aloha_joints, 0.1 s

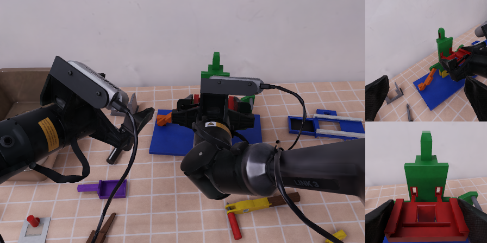R joints 51 120 -72 81 -53 -49, 448 -34 135, 94 -9 -34, -10 -99 -1, 78. L joints -14 79 -38 49 -26 -31, 368 119 224, 77 -54 -33, -61 -77 -17, 100. Camera 14 18 543, 68 2 -73, -1 -100 -3
[-0.249, 1.384, -0.663, 0.857, -0.460, -0.548, 1.00, 0.895, 2.089, -1.260, 1.417, -0.932, -0.862, 0.78]

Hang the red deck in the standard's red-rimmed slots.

[-0.249, 1.384, -0.663, 0.857, -0.460, -0.548, 1.00, 0.901, 2.099, -1.245, 1.373, -0.963, -0.812, 0.67]
